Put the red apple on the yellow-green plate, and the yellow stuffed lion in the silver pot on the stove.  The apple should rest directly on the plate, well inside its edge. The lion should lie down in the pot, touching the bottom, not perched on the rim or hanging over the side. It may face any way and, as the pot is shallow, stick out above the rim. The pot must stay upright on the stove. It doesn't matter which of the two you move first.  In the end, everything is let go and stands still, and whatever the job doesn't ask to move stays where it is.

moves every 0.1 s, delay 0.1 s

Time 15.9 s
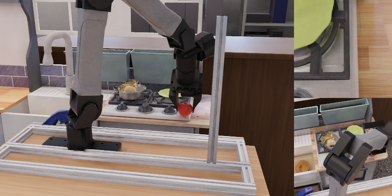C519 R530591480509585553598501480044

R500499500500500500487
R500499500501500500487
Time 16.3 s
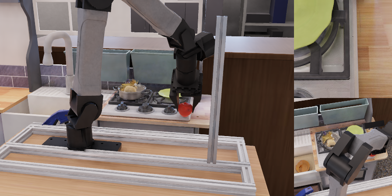C519 R530591480509585553598501480041

R503487503500500500493
R506474506
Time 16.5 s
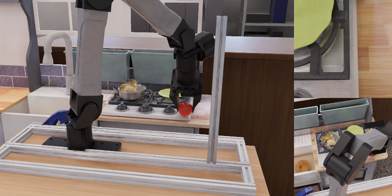C519 R530591480509585552598502480041

R508452517502500498490
R513432529505500495490
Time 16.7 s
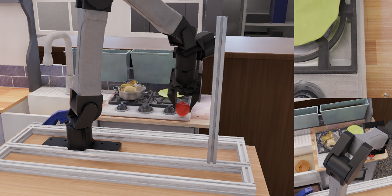C519 R528589479505586550598506480041

R504441549506500494490
R495457563507501493490
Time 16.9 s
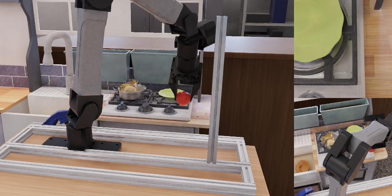C519 R529580484505586552598506481041

R487478563505502496490
R487490555503504499490
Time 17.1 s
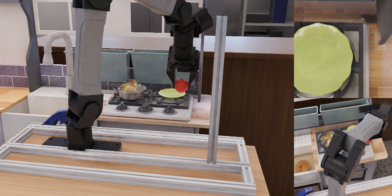C519 R527575495506583555599503484041

R496495540502505499490
R501499530501505499490
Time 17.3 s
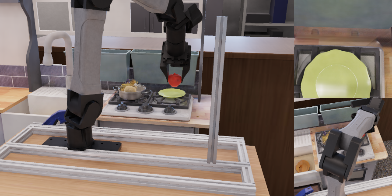C519 R523573504507582557599502485041

R504499516500505499490
R507496510500504499490
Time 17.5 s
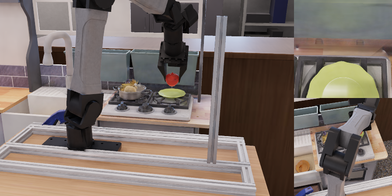C519 R522574507507582556599503483041

R509494507501503498490
R509494507501502498490
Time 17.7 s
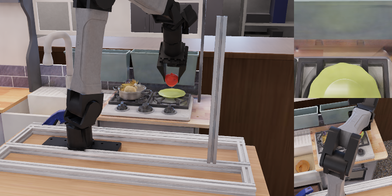C519 R522575507507582556598504482041

R508495507
R508495507
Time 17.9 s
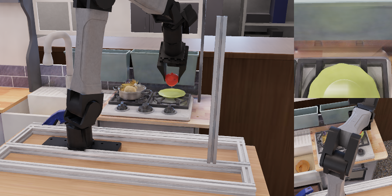C519 R522574508508582556598504481041

R506496505
R503498503
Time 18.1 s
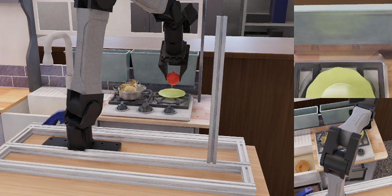C519 R523574509509582556598503480041

R502500502
R501500502
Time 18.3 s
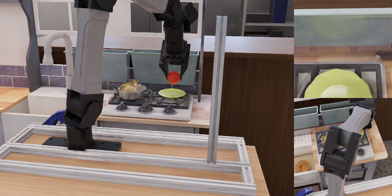C519 R524573509510582556598502480041

hold
hold
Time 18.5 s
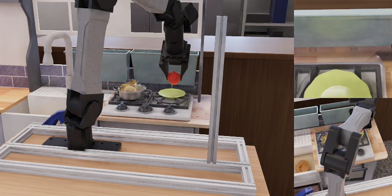C519 R524573509509582556598502480041

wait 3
R499507510
R499514520
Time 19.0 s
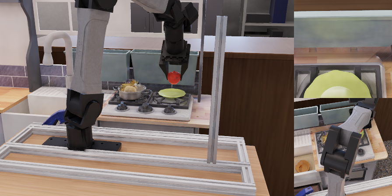C519 R524573510510582557598502480041

R497523521
R496529515
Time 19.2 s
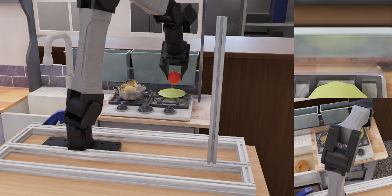C519 R524576514510581558598501481041

R498526505
R497525497498501502490
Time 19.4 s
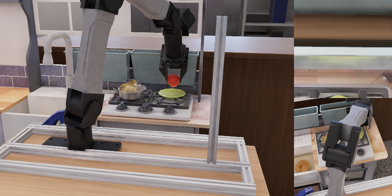C519 R525579518511580559598500482041

R494522492497501502490
R492520489496501503490
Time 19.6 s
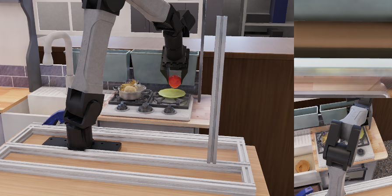C519 R526580519512579560598499481041

R491517489495501504490
R492515490496500503490
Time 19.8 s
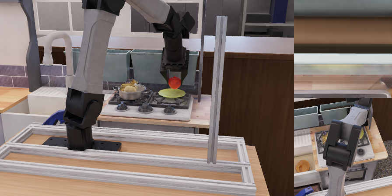C519 R526581519512579560598499481041

R492515490496500503490
R492514490496500503490
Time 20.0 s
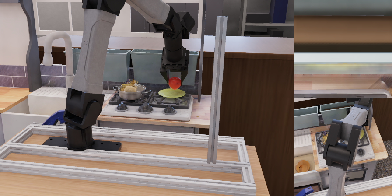C519 R525581519512580559598500481041

R493511492497500503490
R496507495
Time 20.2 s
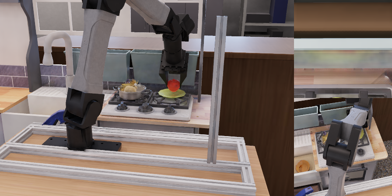C519 R524583518511581558598501481041

R498504497
R498502498
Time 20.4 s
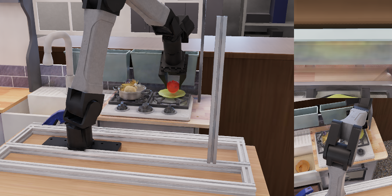C519 R524584517511581557598501481041

R499501499
hold
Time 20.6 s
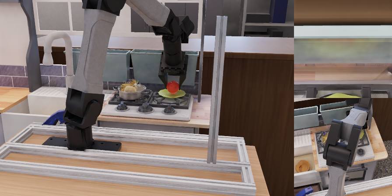C519 R524584517510582557598501481041

hold
hold
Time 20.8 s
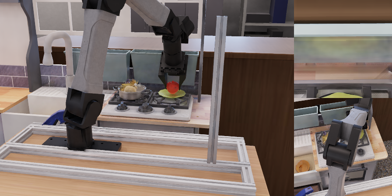C519 R524584517510582557598501480041

R500500500500500500527
R500500500500500500527
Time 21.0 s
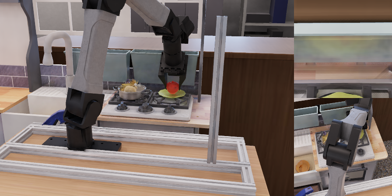C519 R524584517510582557598501480044

R500500500500500500519
hold
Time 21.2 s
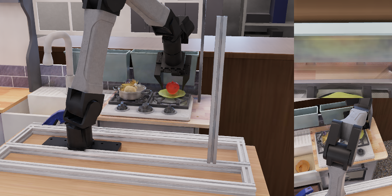C519 R524584517510582557598501480068

hold
hold
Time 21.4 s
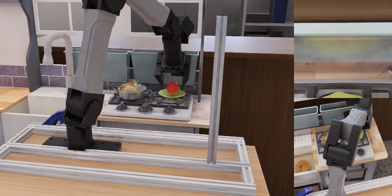C519 R524584517510582557598501480067

hold
R502486502
R504471505
R503448497502500498500
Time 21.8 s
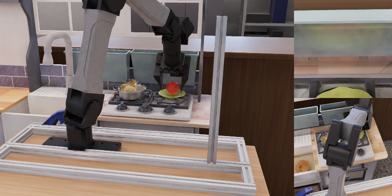C519 R522585515507584554598504480067

R504428491506500494500
R496434473507500494500
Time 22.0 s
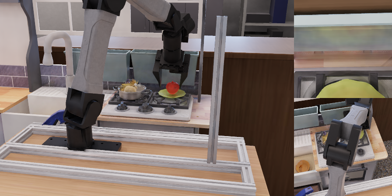C519 R520581513504586550598506480067

R495438464510500491500
R497454466509499492500
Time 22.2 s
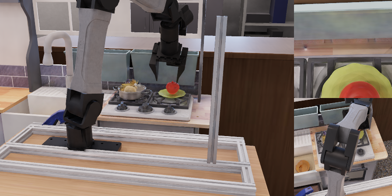C519 R518573508506586552598506480067

R493473469505498495500
R497487484503498497500
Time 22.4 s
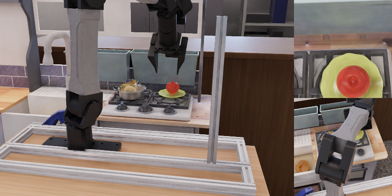C519 R517566502509583554598503479067

R499491492503498498500
R502488497504498497500
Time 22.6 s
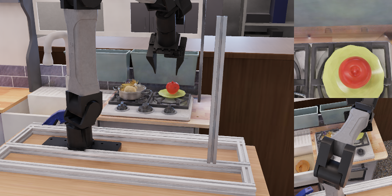C519 R516566500508584554598504479067

R502487498504499497500
R502488497504499497500
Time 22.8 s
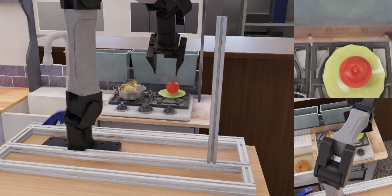C519 R516566500508584554598504480067

R502488497504499497500
R502489498503499497500
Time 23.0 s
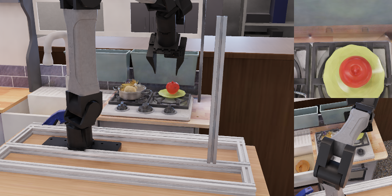C519 R516566500508583555598504480067

R501492500502499498500
R501496501
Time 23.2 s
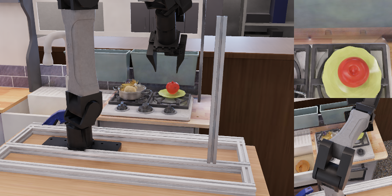C519 R517564499509582556598502481067

hold
hold
